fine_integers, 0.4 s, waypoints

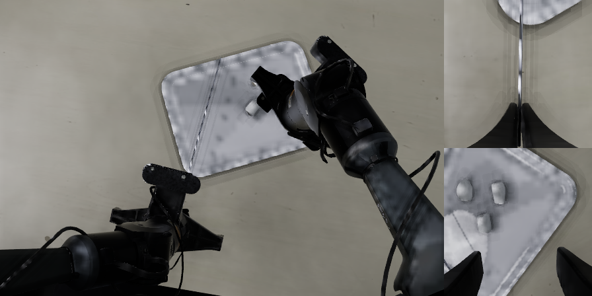R 320 -89 120, 17 9 -98, -50 -85 -17, 60. L 150 60 39, 28 -3 -96, -9 -100 1, 1. Camera 70 -27 888, 24 4 -97, 16 -99 0
32021,-8915,12011,-28887,7980,-2126,5981,15037,6029,3934,30854,-1450,4430,149

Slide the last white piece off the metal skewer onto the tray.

32018,-8900,12023,-28880,7987,-2118,6024,18787,3514,3232,31287,3343,4393,0
